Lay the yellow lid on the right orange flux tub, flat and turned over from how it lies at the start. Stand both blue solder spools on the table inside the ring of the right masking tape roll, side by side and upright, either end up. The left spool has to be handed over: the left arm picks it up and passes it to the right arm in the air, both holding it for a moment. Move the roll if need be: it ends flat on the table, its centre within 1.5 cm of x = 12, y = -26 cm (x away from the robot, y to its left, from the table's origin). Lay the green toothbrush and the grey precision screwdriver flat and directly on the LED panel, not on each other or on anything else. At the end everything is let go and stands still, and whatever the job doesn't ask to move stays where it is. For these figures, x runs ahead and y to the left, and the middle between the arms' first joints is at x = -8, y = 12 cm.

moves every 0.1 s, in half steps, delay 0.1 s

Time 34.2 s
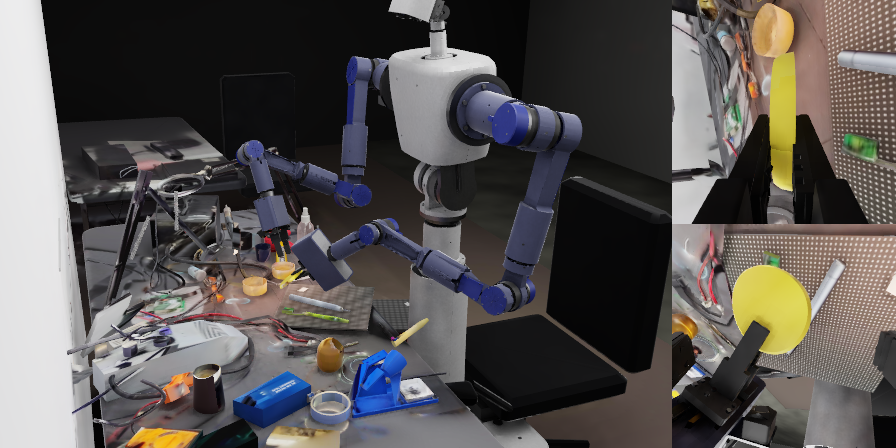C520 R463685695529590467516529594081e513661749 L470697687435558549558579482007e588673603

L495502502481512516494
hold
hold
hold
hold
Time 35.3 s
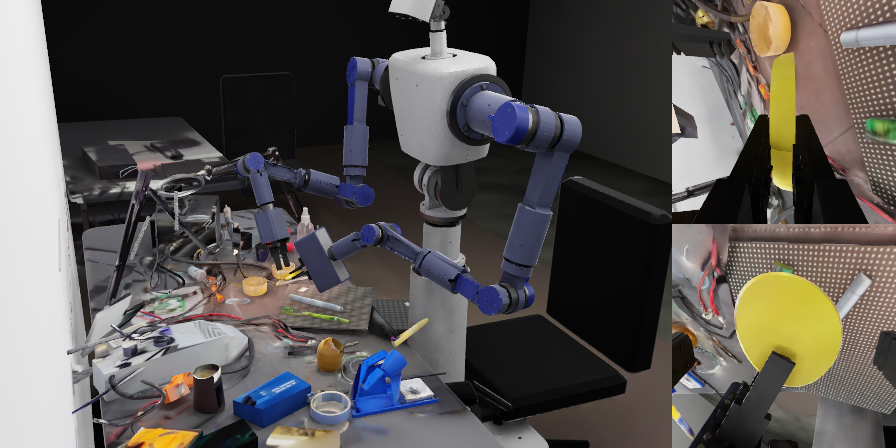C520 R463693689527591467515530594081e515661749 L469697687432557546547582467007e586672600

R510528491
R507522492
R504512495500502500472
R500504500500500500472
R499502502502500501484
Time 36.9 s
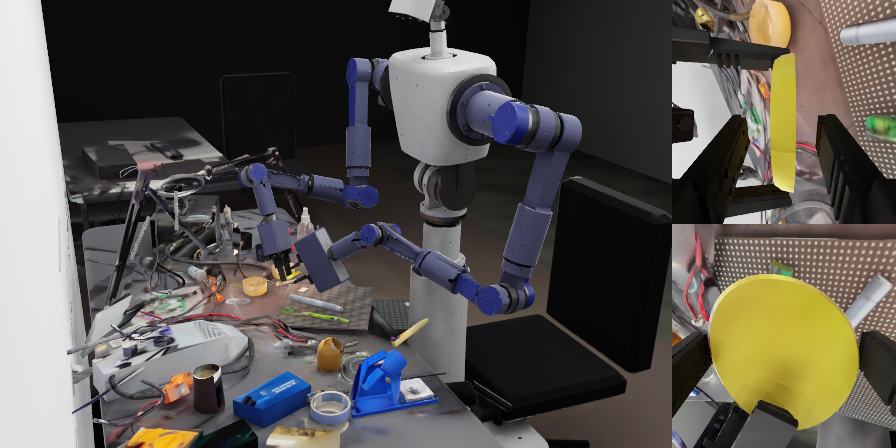C520 R465699687527591468515529594065e518662750 L469697687432557546547582467030e587672600

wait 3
L517486489
L532472478
R484512513502502501490 L545462470
R471526528 L554456464
R478516560512510513490 L544466467
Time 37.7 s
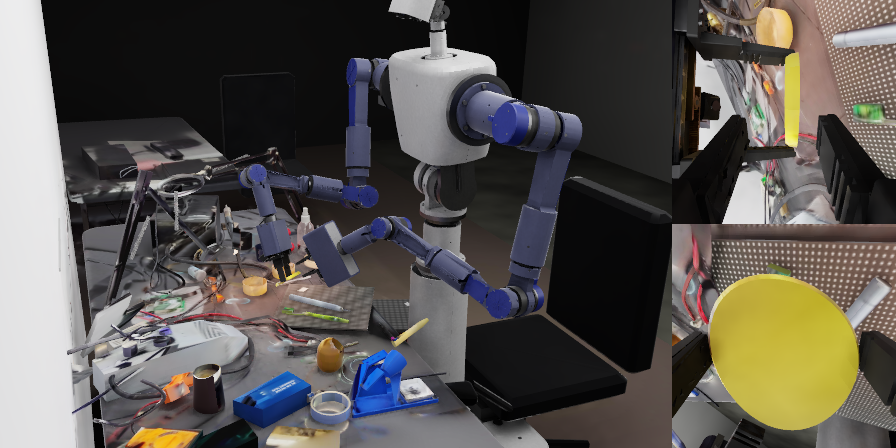C520 R464701689527591468516529594065e518663751 L477690683432557547547582467030e591672596

R490500590525520524490 L535472475
R501492607531524531490 L518486487
R506486615534526534490 L503498497
R510484612534526534490
R510486606533524531490
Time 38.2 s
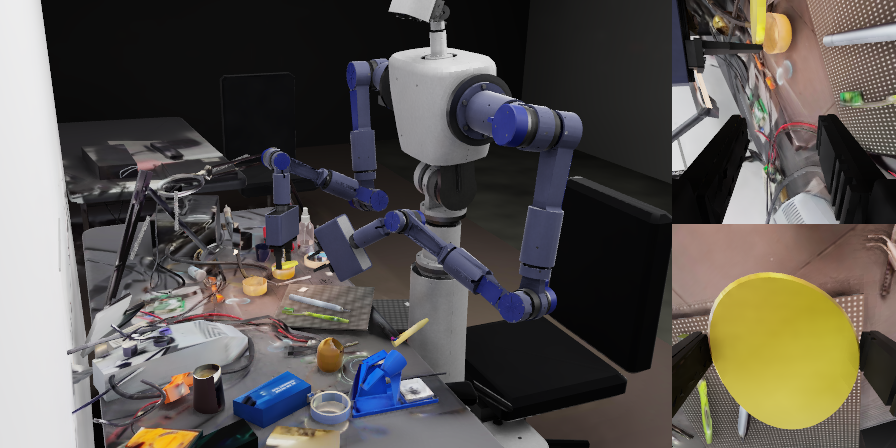C520 R461699717494600493533509594065e527669764 L483685679432557547546582467030e596672592

R508488582525518524490
R506492560519512518490
R504496529510506508490e519500507
R500500504e514498492
R500500500
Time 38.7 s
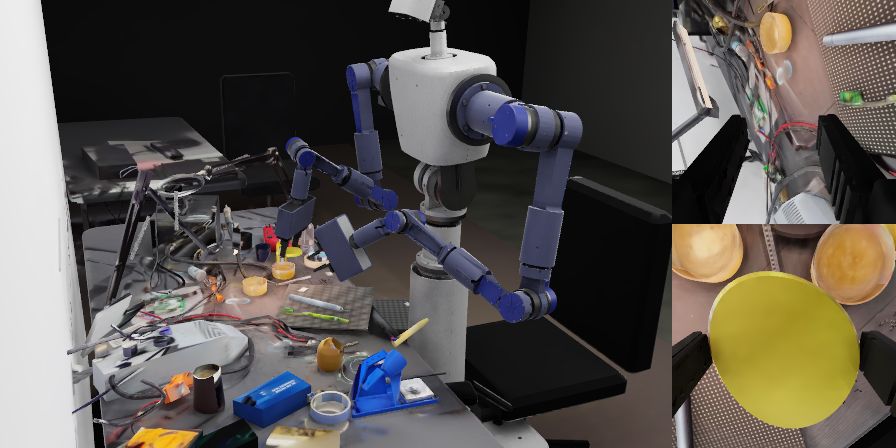C520 R463698731481598509541500591065e533672773 L483685679432557547546582467030e596672592

hold
hold
R494512521
R488524545
R482536566
R479542580
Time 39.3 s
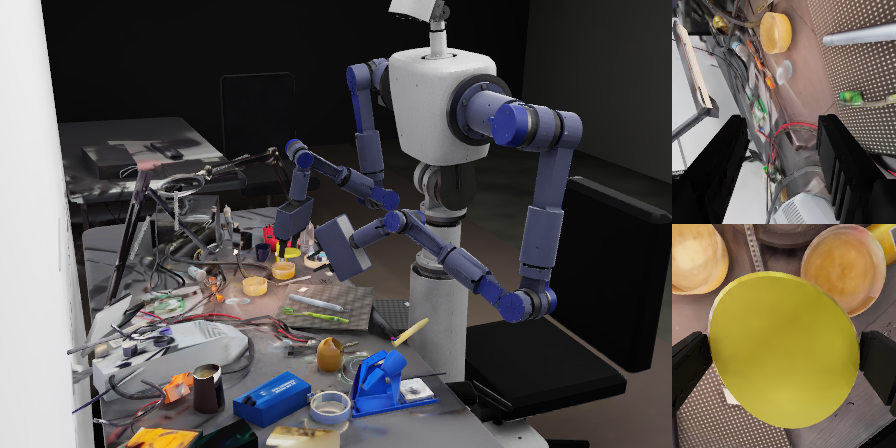C520 R460702739481598508542500591065e535672778 L482685679432557547546582467030e596672592

R483544570
R486544556e521504535
R493540530e521500518
R499536508
R500526500
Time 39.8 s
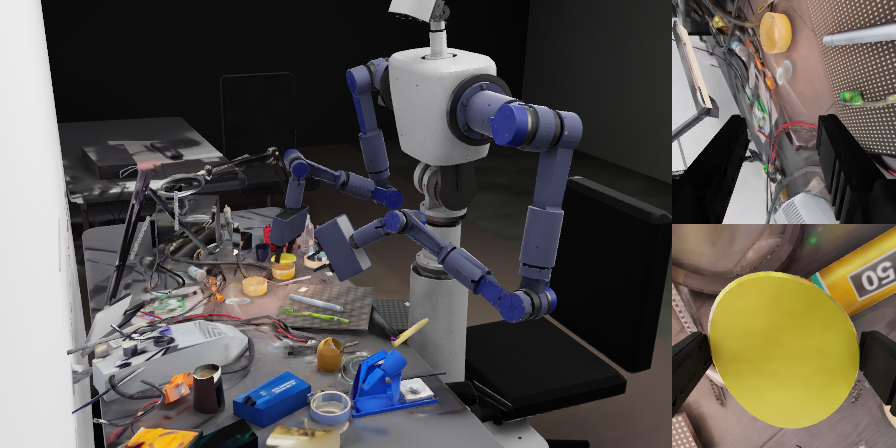C520 R457712750481598508542500591065e539674787 L482685679432557547546582467030e596672592

R502520501
R502510501
hold
R500500500500500500514
R500500500500500500513
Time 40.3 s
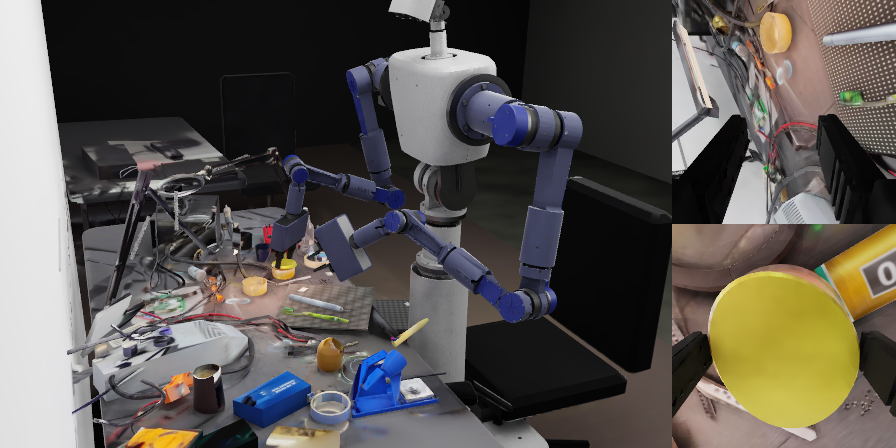C520 R457716750481598509542500591068e540674788 L482685679432557547546582467030e596672592

R500500500500500500506
hold
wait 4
R498476499
R497452501
R502434501
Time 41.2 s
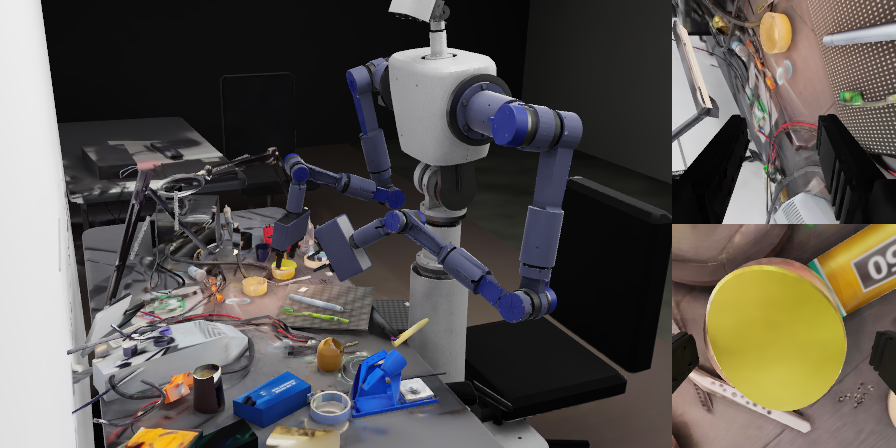C520 R458713751482598509542499591077e540674787 L482685679432557547546582467030e596672592

R500420500
R498432499
R496448499
R498474499e495498479
R498494499e507498486
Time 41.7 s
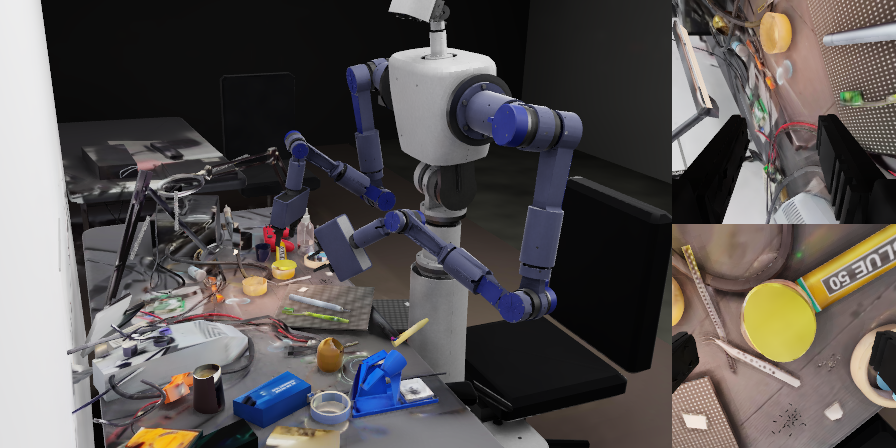C520 R458697751482598509541499591077e533674783 L482685679432557547546582467030e596672592

hold
hold
hold
hold
hold
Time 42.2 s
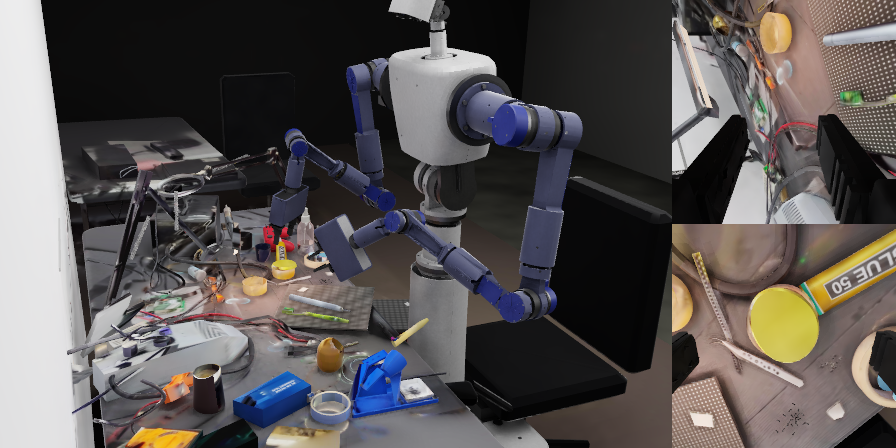C520 R457696750481598509541500591077e533674781 L482685679432557547546582467030e596672592

hold
hold
hold
hold
hold
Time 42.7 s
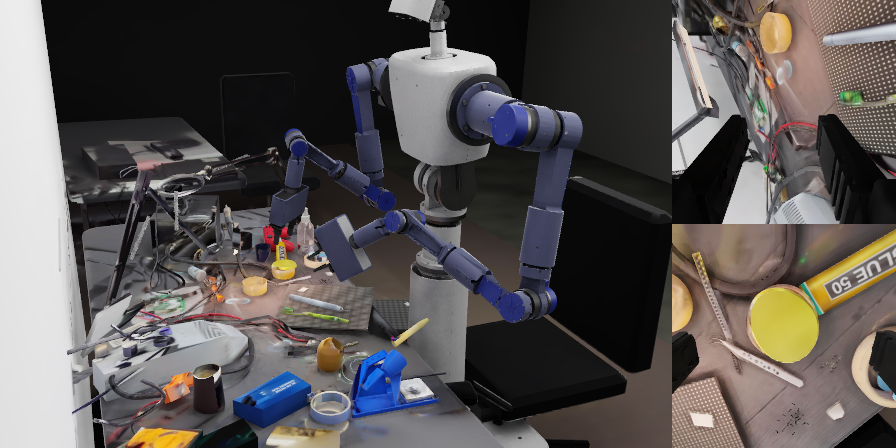C520 R457696751481598509541500591077e533674781 L482685679432557547546582467030e596672592

hold
hold
hold
hold
hold
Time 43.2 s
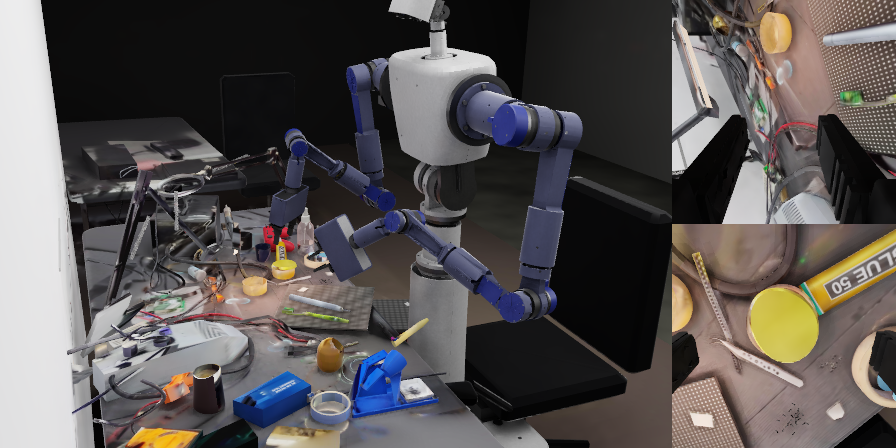C520 R457696751481598509541500591077e533674781 L482685679432557547546582467030e596672592

done
